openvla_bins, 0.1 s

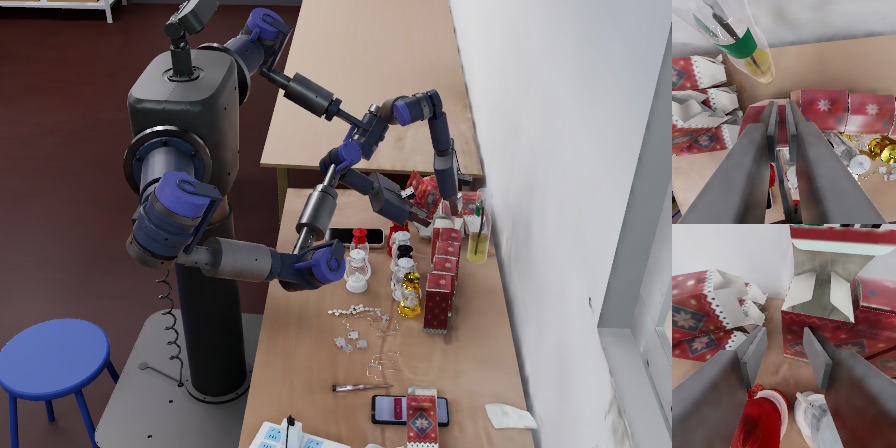R 233 -14 2083, 80 42 43, 14 57 -81, 34. L 305 -37 2017, 24 82 52, -14 55 -82, 7. Camera 1290, 0 -83 -56

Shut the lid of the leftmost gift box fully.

128 128 128 128 128 128 92 123 131 133 128 128 128 19
